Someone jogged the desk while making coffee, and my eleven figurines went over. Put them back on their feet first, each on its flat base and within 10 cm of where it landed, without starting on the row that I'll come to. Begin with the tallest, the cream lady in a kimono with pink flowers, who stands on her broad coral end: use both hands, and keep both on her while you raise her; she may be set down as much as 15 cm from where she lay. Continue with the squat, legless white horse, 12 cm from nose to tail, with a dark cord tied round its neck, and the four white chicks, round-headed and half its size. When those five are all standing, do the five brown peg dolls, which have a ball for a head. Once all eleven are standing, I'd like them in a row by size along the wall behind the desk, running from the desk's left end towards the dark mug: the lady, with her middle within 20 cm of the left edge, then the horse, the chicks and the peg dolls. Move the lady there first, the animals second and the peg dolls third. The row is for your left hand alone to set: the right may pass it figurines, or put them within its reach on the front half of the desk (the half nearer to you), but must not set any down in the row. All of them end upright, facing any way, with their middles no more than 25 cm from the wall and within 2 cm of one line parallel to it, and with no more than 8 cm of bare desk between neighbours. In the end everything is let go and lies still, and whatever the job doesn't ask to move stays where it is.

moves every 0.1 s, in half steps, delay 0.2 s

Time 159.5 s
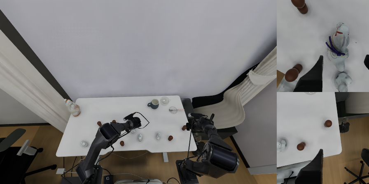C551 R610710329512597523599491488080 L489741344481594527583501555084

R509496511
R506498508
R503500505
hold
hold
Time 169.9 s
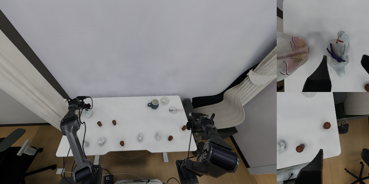C551 R611710330513596525599490488080 L375740390497594534600500506071

hold
hold
hold
L503504479493504502519
L507508456486506504519
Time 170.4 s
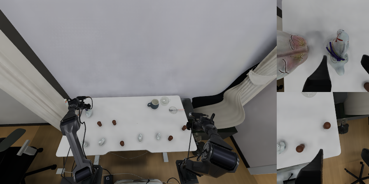C551 R611710330513596525599490488080 L375740389498594533600500506076

L513512431479508506510
L513514418475510507500
L512512426478510507500
L512512426478512507500
L515512423478514507500
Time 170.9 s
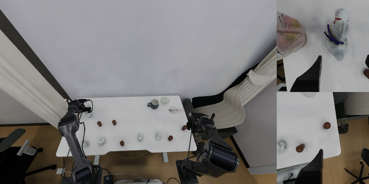C551 R611710330513596525599490488080 L378741375497598520600503501090

L515512425479512506500
L515514423479514506500
L516514421478514507500
L515514425479516506500
L515512425479516506500
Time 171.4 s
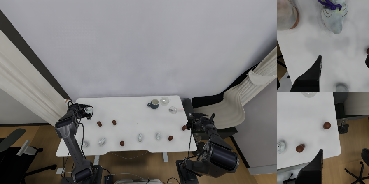C551 R611710330513596525599490488080 L380743359495600505600505494090

L517512424479518506500
L515512428479516506500
L517514427478518504500
L519514424478518504500
L520514427479518503500
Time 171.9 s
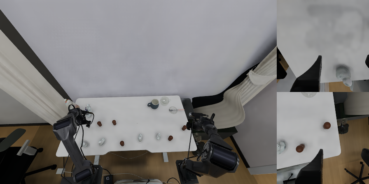C551 R611710330513596525599490488080 L383744343493599490598506484090

L517512427479520503500
L514512433480518501500
L515512441483518501500
L513510452486516501500
L512508462489514501500
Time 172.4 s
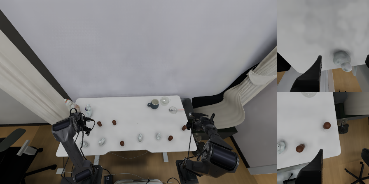C551 R611710330513596525599490488080 L386746326490596475596503472090

L510508471492512501500
L507508477493510502500
L507506483494510500500
L506506487496510502500
L505506488497508500500
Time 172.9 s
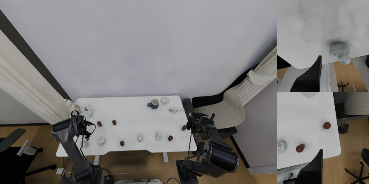C551 R611710330513596525599490488080 L387747319489595470594501467090

L506506487497508500500
L506506487496508499500
L504506493497506500500
L501504499
L503504500
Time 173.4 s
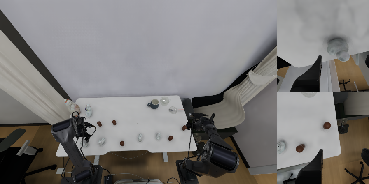C551 R611710330513596525599490488080 L388747317488594468594500465090

L504504501
L504504501
L503504503
L503504503
L501504501
hold
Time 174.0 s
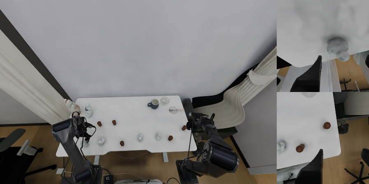C551 R611710330513596525599490488080 L388747317488594468593500464090

hold
hold
L498522493
L495544485
L492560479497502500500
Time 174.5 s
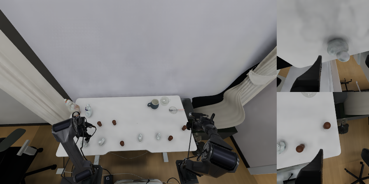C551 R611710330513596525599490488080 L388748317487594468593500462090

L490566478
L489558479
L487550481
L490538484
L492528488
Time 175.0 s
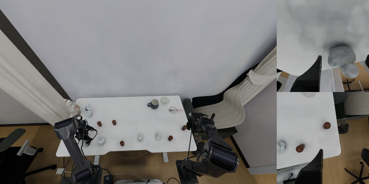C551 R611710330513596525599490488080 L387759314486594468592499460090

L495516490500496500460
L495510493500496500460
L497506495500496500460
L498504493500496500460
L498504493500496500460
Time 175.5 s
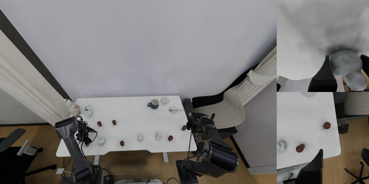C551 R611710330513596525599490488080 L387762313486594468592500460062

L497504495500496500460
L497480497
L499454499500500500490
L501436523499514499490
L506424545497528497490
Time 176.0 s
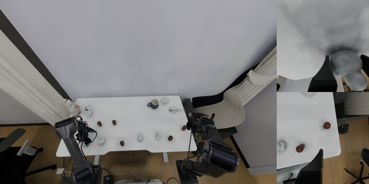C551 R611710330513596525599490488080 L386761313486594469592500461062

L507444538497524497490
L506464527500514497490
L504482511
L500486506
L499486507
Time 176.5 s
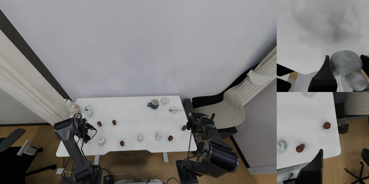C551 R611710330513596525599490488080 L387753317484594469587498450062

L499488507
L499490507
L499494504
L500496503
hold
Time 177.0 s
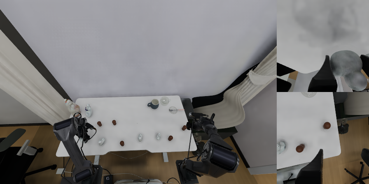C551 R611710330513596525599490488080 L387751318484594469587498450062

hold
L505492528500518500490
L506484553500534497490
L509482575500546497490
L509486580500550494490
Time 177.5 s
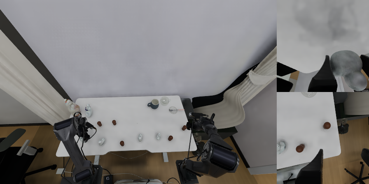C551 R611710330513596525599490488080 L387749324482594472581498441062

L512494580498550496490
L513500579496550496490
L513506579496548496490
L512508580497548497490
L507510552497534497490
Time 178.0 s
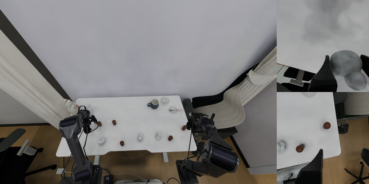C551 R611710330513596525599490488080 L389747342476595481556497417062

L509510553496534499490
L508510560496536499490
L507510552497530500490
L508510558497534500490
L508510566499536501490
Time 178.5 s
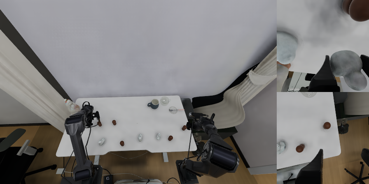C551 R611710330513596525599490488080 L390747356472595487534497406062

L505510555497532500490
L506512559499534501490
L505514566497536503490
L506514559499530501490
L505516563500532503490
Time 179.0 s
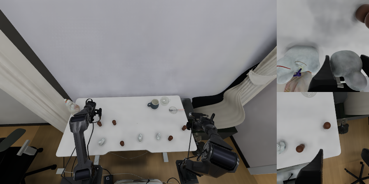C551 R611710330513596525599490488080 L391748368470595493514498401062

L503520569499534504490
L504520559499530504490
L501526559499530504490
L500530564500530506490
L494540558502526504490
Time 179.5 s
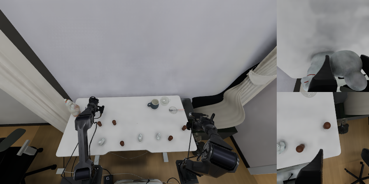C551 R611710330513596525599490488080 L392751384467594502490499400062

L491546546500520503490
L488548529500512503490
L485546516
L485538508
L486532504
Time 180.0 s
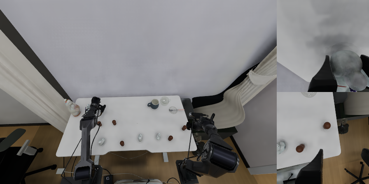C551 R611710330513596525599490488080 L391758392466594508479500402062

L489520501
L489514498
L490510496500498500518
L490508496500498500518
L490508496500498500515
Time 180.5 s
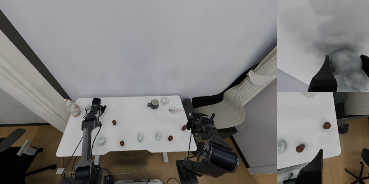C551 R611710330513596525599490488080 L391761393466594508478500402070

L490508496
L493508496
L494506498
L499506499
L505490497
